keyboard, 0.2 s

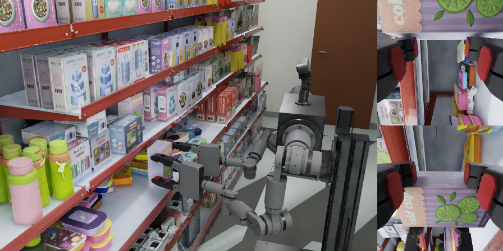R -109 894 1947, -97 1 22, 1 100 -1, 106. L -173 890 1793, -82 0 57, -3 100 -4, 106. Base. Camera 774, 0 34 94, 100 0 0

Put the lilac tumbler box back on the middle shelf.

R> d1 r12 w3 L> d1 r12 w3
